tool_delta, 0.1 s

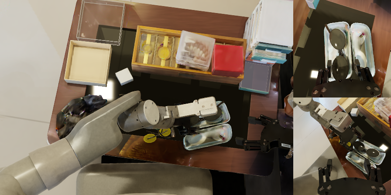R 243 931 103, -80 54 25, 54 46 71, 69. L 129 1091 155, 59 80 9, 18 -2 -98, 48. Camera 1157, 0 98 19, 100 0 0

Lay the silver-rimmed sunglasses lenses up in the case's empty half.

R500500500500500500501 L505482457495496513499
